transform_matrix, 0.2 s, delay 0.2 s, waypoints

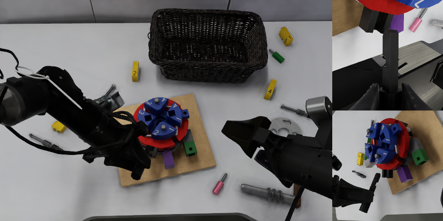R 195 -128 232, 57 56 -60, -15 -65 -74, 99. L 201 51 130, -26 -62 -74, 12 -78 61, 18. Camera -9 9 698, 50 -1 -87, -1 -100 1
right matrix: 0.805 -0.152 0.574 0.195 -0.519 -0.650 0.555 -0.128 0.288 -0.745 -0.602 0.232; gripper: 0.099
left matrix: 0.957 0.120 -0.265 0.201 -0.074 -0.779 -0.622 0.051 -0.281 0.615 -0.737 0.130; gripper: 0.018

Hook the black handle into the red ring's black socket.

right matrix: 0.798 -0.159 0.581 0.195 -0.530 -0.645 0.551 -0.128 0.287 -0.748 -0.599 0.231; gripper: 0.100
left matrix: 0.957 0.125 -0.261 0.203 -0.071 -0.773 -0.630 0.050 -0.281 0.622 -0.731 0.124; gripper: 0.000
